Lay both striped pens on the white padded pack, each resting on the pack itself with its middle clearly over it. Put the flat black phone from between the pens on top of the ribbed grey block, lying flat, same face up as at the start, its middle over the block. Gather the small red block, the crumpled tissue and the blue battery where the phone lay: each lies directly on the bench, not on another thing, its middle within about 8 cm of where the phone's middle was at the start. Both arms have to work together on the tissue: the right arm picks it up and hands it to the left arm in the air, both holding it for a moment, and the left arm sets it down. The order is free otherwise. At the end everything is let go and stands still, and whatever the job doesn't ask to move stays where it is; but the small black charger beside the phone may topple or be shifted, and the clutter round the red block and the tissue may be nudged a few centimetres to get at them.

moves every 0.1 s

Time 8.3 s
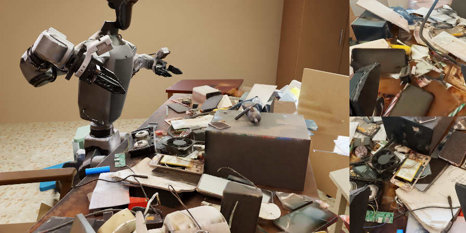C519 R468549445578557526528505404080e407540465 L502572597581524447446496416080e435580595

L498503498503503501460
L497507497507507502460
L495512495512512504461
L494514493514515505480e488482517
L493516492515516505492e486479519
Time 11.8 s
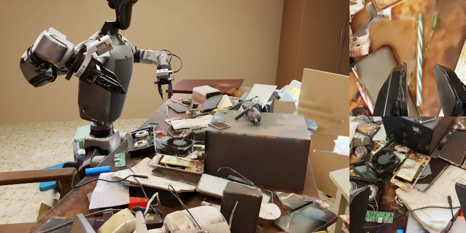C519 R468549445578557526528505404080e407540465 L491596586513587453401513497027e438552617

hold
hold
hold
L502509500
L504518500
L502525500
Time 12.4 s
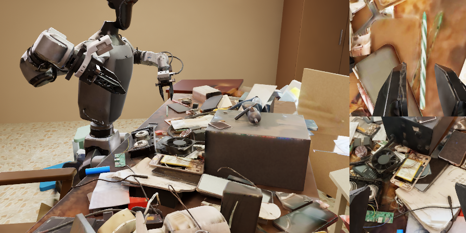C519 R468549445578557526528505404080e407540465 L492599586514587452401514496027e439553617

L499524501
L497521500
L497517500
L498514500
L498512500
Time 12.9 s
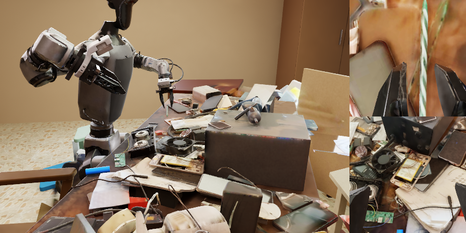C519 R468549445578557526528505404080e407540465 L492606586513587453401513497027e440555617

L498510499
L498509499
L498508499
L498508499
L498507499
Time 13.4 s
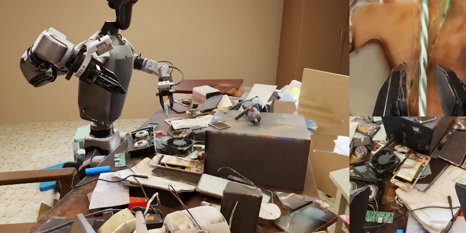C519 R468549445578557526528505404080e407540465 L492610586513587453401513497027e441556616

L498505499
L498503499
L498503499500501501473
L498503499500500501473
L499502500500500500487
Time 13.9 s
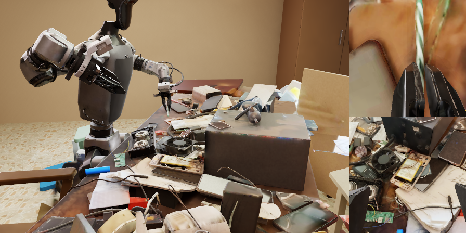C519 R468549445578557526528505404080e407540465 L492610586513587453401513497007e441556616

L499501500500500500494
L499501500500500500494
L499501500500500500494
hold
L499492500
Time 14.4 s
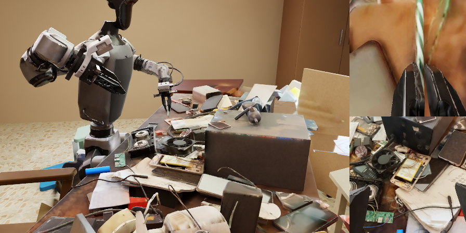C519 R468549445578557526528505404080e407540465 L492610586513587453401513498007e441556616

L499483500
L503468494
L509457487
L509463481499503506494
L506475479499504514494
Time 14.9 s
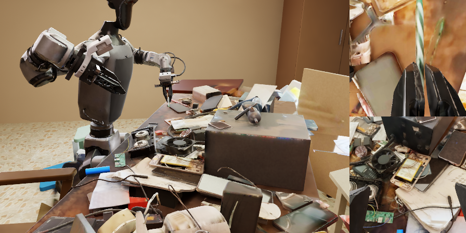C519 R468549445578557526528505404080e407540465 L494598582508588453400509500007e445552618

L506484472497500518494
L504490466494495520494
L506495464492487516494
L507498464491482512494
L507502467492480508494
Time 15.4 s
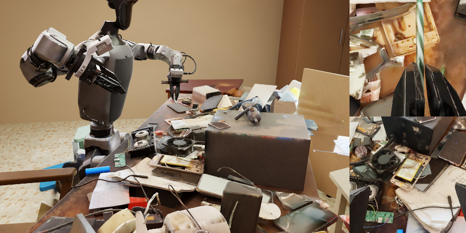C519 R468549445578557526528505404080e407540465 L500593567500583444401492488007e463550617

L507503468493480506494
L509505468495481503494
L512505467498482501494
L509505476500487501494
L511506478505492500494
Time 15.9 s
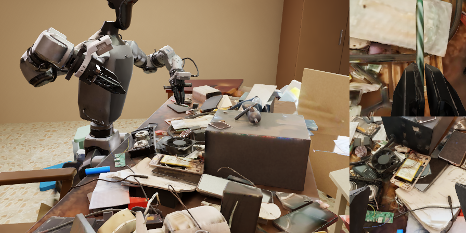C519 R468549445578557526528505404080e407540465 L506593551515578440408489463007e474561609

L517507477508494498494
L521505472509496496494
L520509478512498497494e534495470
L518509481512501497494
L516508482511503497494
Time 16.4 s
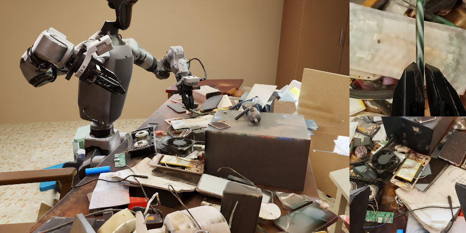C519 R468549445578557526528505404080e407540465 L515595539522584451408500460007e488564595

L514506485509502497494
L512503492506501497494
L507506495503500498494
L506506497
L506505495e503490505
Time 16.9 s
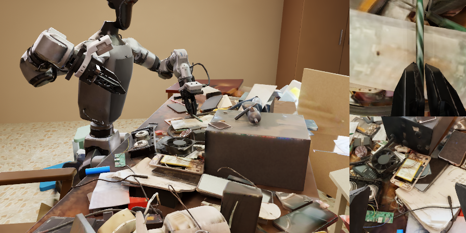C519 R468549445578557526528505404080e407540465 L517599537523588457408505462007e491563590

L505503495e503487506
L503502495
L502501493
L504500495
L505500497
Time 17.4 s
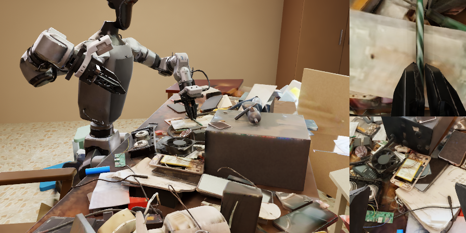C519 R468549445578557526528505404080e407540465 L517602536522587457408505462007e492560592

L506499497e503492502
L505499498e504490502
L503499499
hold
hold
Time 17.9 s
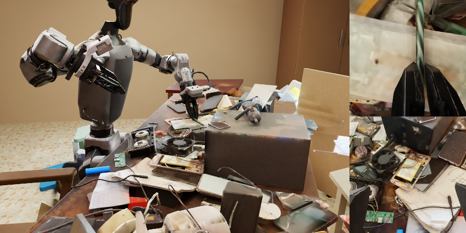C519 R468549445578557526528505404080e407540465 L518602535524587456408506462007e492559593

L501499500500500500516
L501499500500500501516
L501498500500500500511
hold
hold
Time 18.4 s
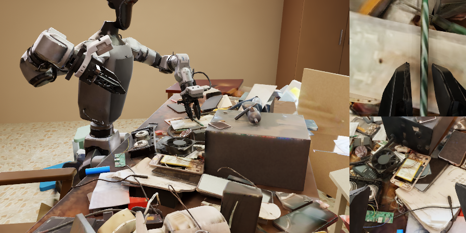C519 R468549445578557526528505404080e407540465 L519602535524587456408506461021e492558593

hold
hold
hold
hold
L500488500
L501477500
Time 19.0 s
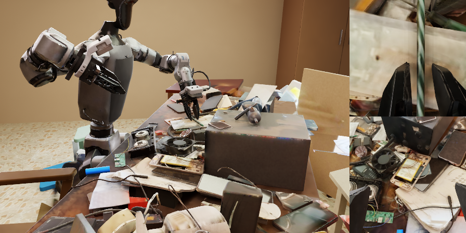C519 R468549445578557526528505404080e407540465 L518601536522588457407505462021e492557593

L501467503
L501463509
L493477520498495498500e490481524
L488490527496491496500e477487535
L484499526494489495500
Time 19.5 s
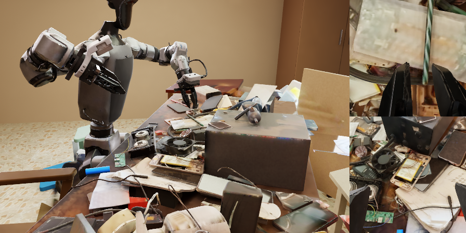C519 R468549445578557526528505404080e407540465 L515593546528587460411508455021e488550601

L483499523493491495500
L488495525493491494500
L490494525493493494500
L493493525493496495500
L496492526493499496500
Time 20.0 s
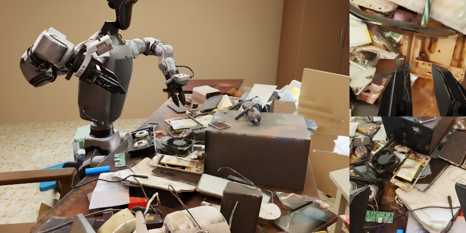C519 R468549445578557526528505404080e407540465 L505597563532587462418505443021e472539614

L498491523493501496500
L500489518491504497500
L498493521490504500500
L492502533494502504500
L490505540497502505500
